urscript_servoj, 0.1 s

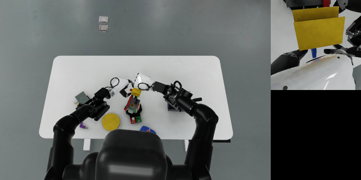R joints 74 -18 -10 57 -117 -9 11, 514 -59 119, 16 16 -97, 44 87 22, 32, tips -19 113 202, -19 170 220, -32 110 174, -53 115 167, -72 125 156. L joints -57 4 -6 -43 76 9 -5, 497 -8 103, -12 -73 -67, 93 -32 18, 34, tips 30 111 190, 33 181 200, 39 126 149, 60 131 142, 82 135 135. Camera 15 -40 1221, 40 1 -92, -2 -100 -2
servoj([1.2899, -0.3090, -0.1700, 0.9953, -2.0438, -0.1594, 0.1995]) # right
rq_move(164) # right
set_thumb([-0.019, 0.113, 0.202]) # right
set_index([-0.019, 0.170, 0.220]) # right
set_middle([-0.032, 0.110, 0.174]) # right
set_ring([-0.053, 0.115, 0.167]) # right
set_little([-0.072, 0.125, 0.156]) # right
servoj([-1.0003, 0.0674, -0.1005, -0.7455, 1.3243, 0.1631, -0.0957]) # left
rq_move(151) # left
set_thumb([0.030, 0.111, 0.190]) # left
set_index([0.033, 0.181, 0.200]) # left
set_middle([0.039, 0.126, 0.149]) # left
set_ring([0.060, 0.131, 0.142]) # left
set_little([0.082, 0.135, 0.135]) # left

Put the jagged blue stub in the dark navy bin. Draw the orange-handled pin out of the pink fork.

servoj([1.2835, -0.3022, -0.1723, 0.9846, -2.0463, -0.1657, 0.2004]) # right
rq_move(180) # right
set_index([-0.019, 0.169, 0.220]) # right
servoj([-0.9976, 0.0563, -0.0975, -0.7310, 1.3283, 0.1676, -0.0983]) # left
rq_move(160) # left
